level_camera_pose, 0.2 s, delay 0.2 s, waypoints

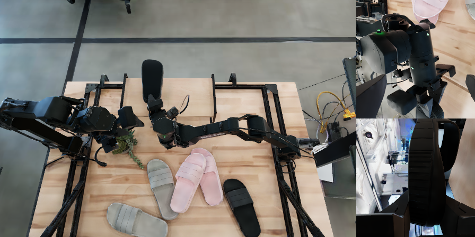R -110 808 467, -36 0 93, 0 100 0, 19. L -148 712 298, 68 71 19, -71 70 -7, 79. Camera 1047, 0 90 43, 100 0 0
R473702367464500593500600500019 L463678325568571519429570493079

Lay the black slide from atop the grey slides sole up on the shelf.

R472703367464500593500600500000 L463678324568571519429570493080
